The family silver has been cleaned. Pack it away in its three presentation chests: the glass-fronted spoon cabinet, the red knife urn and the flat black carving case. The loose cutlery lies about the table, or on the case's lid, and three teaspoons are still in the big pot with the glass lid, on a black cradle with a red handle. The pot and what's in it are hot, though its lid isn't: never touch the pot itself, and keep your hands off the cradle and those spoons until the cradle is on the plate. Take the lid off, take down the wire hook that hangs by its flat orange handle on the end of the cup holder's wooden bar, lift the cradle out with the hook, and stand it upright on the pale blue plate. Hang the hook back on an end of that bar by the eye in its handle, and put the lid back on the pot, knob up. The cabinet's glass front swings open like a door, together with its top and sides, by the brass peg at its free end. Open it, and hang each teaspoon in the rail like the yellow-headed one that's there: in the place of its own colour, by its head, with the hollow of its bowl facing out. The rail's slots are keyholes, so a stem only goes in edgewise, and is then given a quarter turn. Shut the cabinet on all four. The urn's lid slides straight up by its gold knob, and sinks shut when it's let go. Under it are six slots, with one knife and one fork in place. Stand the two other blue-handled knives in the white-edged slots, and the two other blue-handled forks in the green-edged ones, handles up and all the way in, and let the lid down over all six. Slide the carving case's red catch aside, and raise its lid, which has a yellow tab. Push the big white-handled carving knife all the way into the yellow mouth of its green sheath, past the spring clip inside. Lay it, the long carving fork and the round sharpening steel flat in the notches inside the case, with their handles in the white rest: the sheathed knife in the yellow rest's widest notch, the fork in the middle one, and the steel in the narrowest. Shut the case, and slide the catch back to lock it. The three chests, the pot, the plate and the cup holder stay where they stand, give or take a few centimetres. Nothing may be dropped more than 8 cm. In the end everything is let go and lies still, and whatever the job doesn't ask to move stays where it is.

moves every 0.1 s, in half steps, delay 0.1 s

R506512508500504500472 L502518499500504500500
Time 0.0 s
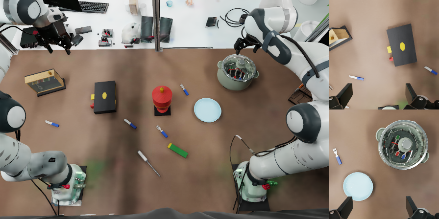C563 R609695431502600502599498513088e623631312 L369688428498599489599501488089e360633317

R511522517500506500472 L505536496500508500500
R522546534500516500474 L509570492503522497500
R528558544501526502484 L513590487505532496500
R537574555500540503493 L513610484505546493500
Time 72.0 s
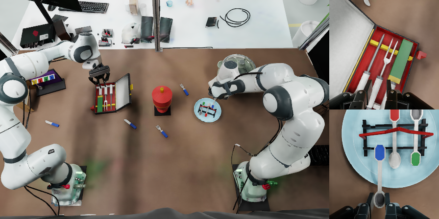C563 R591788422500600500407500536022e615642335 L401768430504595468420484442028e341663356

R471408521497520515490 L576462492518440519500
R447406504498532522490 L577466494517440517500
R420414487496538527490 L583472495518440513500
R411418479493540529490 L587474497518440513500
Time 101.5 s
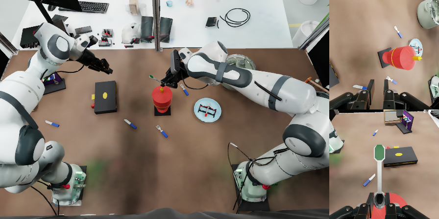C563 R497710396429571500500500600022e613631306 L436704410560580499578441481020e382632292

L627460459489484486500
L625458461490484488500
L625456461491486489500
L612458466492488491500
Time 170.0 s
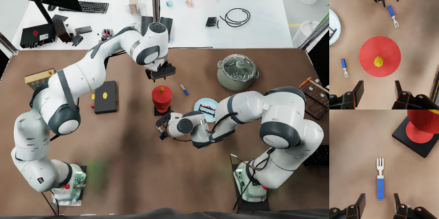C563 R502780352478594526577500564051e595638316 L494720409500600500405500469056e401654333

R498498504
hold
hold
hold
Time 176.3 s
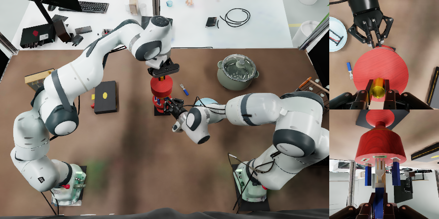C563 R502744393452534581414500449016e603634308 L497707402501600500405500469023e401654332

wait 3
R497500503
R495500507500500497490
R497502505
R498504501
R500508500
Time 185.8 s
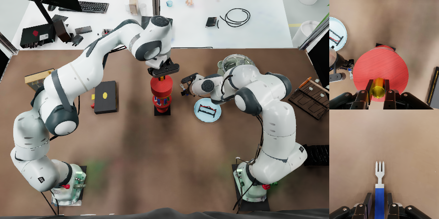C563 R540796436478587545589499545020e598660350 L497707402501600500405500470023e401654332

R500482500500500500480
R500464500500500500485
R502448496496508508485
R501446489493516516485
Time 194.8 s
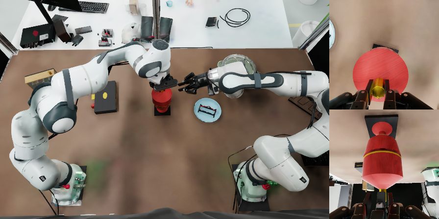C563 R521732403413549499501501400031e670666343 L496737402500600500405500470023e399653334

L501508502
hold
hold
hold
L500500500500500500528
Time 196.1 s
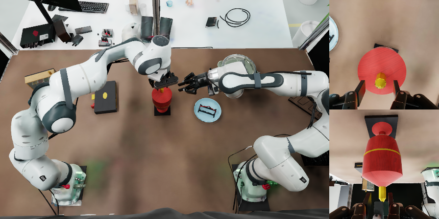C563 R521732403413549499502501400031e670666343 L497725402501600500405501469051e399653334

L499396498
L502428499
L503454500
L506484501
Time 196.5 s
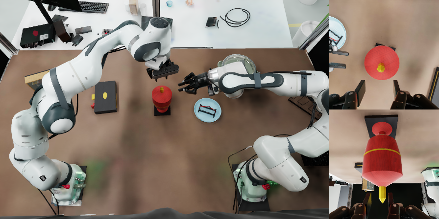C563 R521732403413549499502501400031e670666343 L496708402500600500405500469051e399653334

L503498500
L503504500
hold
hold
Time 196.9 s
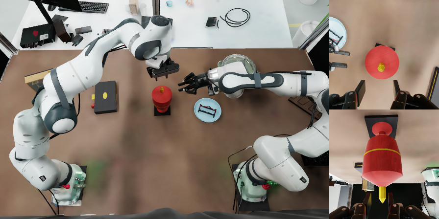C563 R521732403413549499502501400031e670666343 L496707402500600500405500469051e400654334

hold
hold
hold
hold
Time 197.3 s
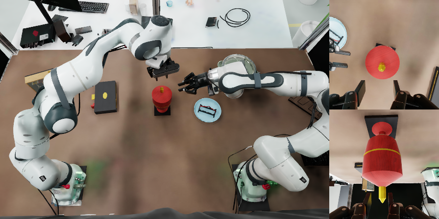C563 R521732403413549499502501400031e670666343 L497707402500600500405500470051e400655334

hold
hold
hold
hold
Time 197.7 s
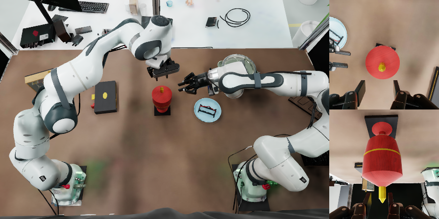C563 R521732403413549499502501400031e670666343 L497707402500600500405500470051e400655334

hold
hold
hold
hold
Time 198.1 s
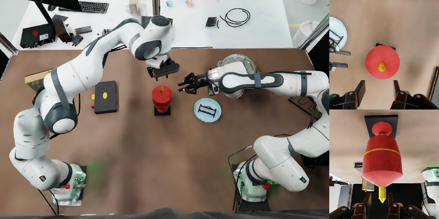C563 R521732403413549499502501400031e670666343 L497707402500600500405500470051e400655334

done
